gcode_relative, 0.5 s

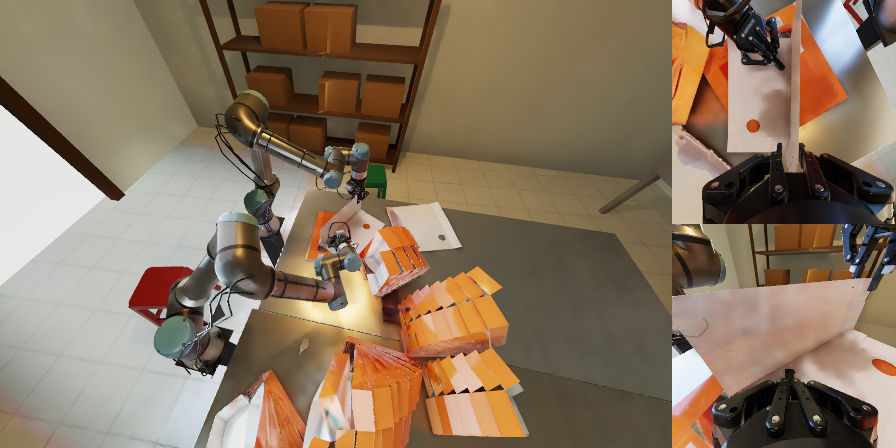R 408 304 35, -38 73 -57, 89 46 1, 0. L 477 483 154, 0 1 -100, -89 46 0, 28. Camera 543 -343 1016, -13 59 -79, 98 21 0

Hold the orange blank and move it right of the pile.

T1 G91 G1 X0.0 Y0.0 Z0.0 A0.0 B0.0 C0.0 S0.3
T2 G91 G1 X13.0 Y-6.5 Z-8.3 A0.0 B0.0 C0.0 S27.9
